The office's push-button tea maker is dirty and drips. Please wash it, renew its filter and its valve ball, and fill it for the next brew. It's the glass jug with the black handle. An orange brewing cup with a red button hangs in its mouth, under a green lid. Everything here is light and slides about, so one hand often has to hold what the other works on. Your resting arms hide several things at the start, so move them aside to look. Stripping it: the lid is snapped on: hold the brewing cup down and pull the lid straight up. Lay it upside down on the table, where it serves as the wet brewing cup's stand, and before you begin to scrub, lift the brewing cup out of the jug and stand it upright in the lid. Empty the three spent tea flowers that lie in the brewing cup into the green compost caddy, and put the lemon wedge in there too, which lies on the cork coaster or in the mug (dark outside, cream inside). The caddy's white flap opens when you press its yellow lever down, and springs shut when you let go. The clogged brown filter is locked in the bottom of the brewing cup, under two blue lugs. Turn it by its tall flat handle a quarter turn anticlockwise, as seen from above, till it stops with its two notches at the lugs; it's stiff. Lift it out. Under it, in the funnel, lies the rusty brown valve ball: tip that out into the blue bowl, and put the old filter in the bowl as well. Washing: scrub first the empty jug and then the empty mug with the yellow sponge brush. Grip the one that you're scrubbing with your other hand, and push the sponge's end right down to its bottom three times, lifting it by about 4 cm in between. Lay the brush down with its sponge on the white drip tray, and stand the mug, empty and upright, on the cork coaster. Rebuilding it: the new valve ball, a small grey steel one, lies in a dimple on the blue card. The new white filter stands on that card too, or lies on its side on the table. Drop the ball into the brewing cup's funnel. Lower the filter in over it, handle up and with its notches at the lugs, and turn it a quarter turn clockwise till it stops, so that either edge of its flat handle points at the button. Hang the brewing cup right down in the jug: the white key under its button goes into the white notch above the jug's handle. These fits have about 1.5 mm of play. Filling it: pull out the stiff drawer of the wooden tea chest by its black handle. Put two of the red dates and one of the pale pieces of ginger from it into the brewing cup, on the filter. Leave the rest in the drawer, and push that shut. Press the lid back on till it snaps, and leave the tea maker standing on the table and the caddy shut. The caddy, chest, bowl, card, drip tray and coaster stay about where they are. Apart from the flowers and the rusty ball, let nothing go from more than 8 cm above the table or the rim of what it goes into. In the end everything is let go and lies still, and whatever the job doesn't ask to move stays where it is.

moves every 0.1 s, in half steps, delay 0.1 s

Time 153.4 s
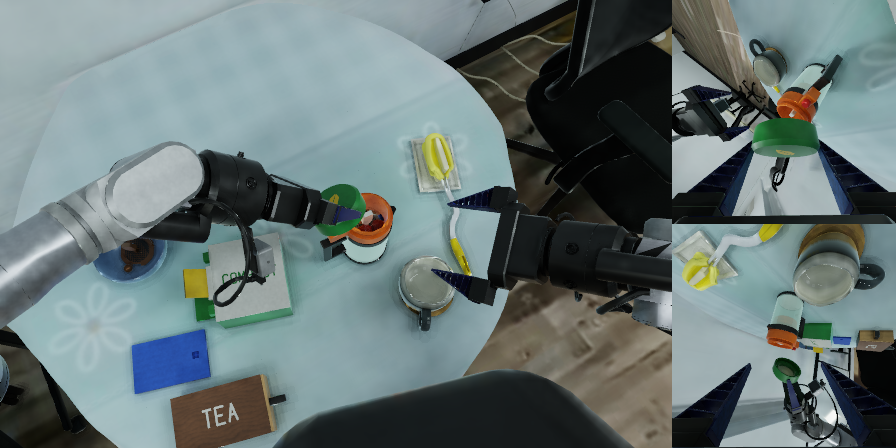C568 R538669313429561536474525407103e623581254 L502666324568572513436551557086e418595259

L545510519541526543490
L541518516542526541490
L539524518542524541490
L519532507523514526490
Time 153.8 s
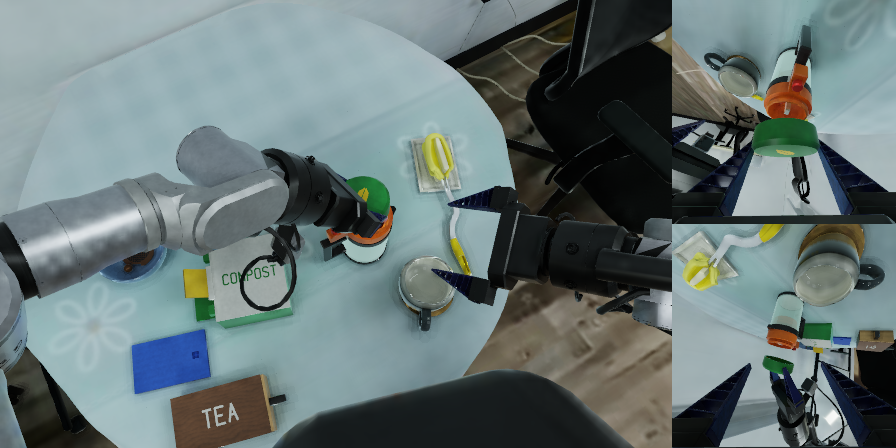C568 R538669313429561536474525407103e623581254 L511669328548584527438510578086e431585264

L502532500506506508490e511520507
L491524504e489530502
L498508501
L497498503
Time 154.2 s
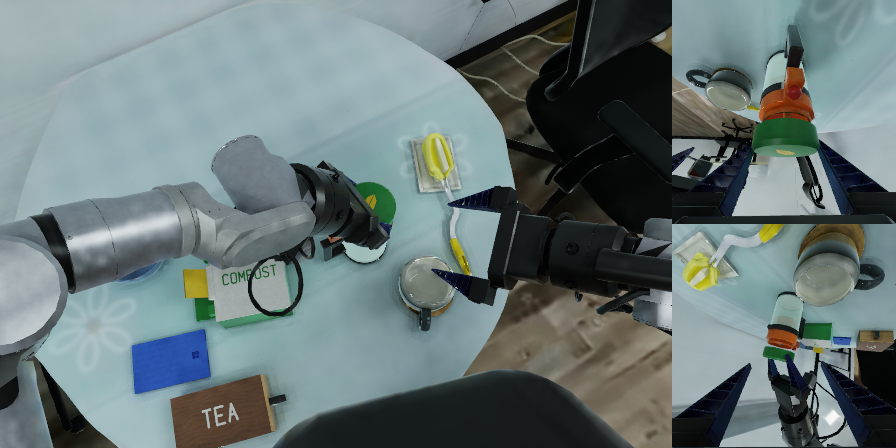C568 R538669313429561536474525407103e623581254 L513674328543585530442500582086e436584266

L495500503
L495502503
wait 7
L500504500
L502508499
L502514499
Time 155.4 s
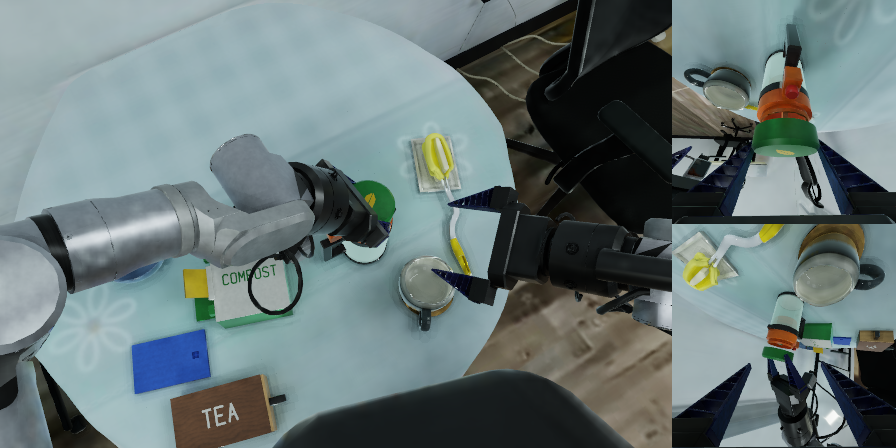C568 R538669313429561536474525407103e623581254 L513675328543585531442500581086e436585266

L502518499e491528502
L500514498e488528499
L503512497
L502514500
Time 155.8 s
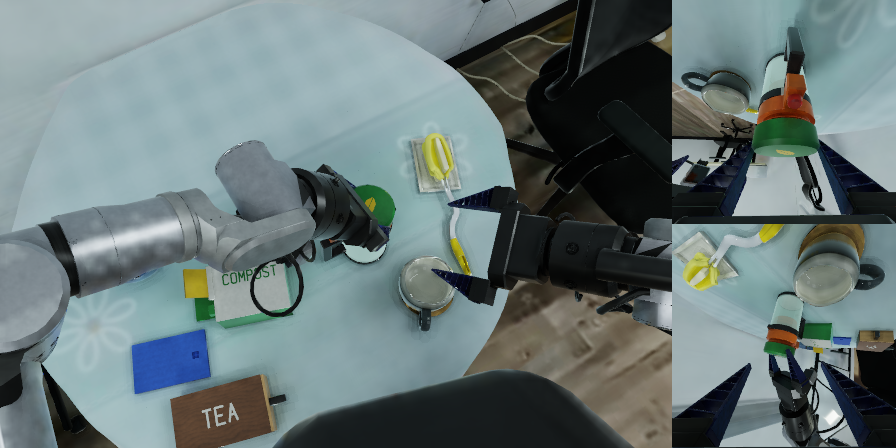C568 R538669313429561536474525407103e623581254 L513678328543585531442500581086e435588266

L502512500
L500512500
L500516498e494524499
L500520498e494528499
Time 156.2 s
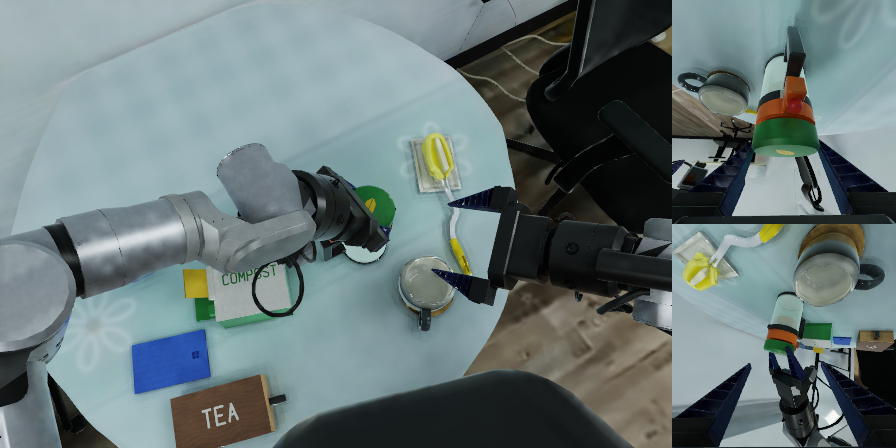C568 R538669313429561536474525407103e623581254 L513679328543585531442500581086e435590267

L501520496
L499522496
L497526495
L500500500500500500490
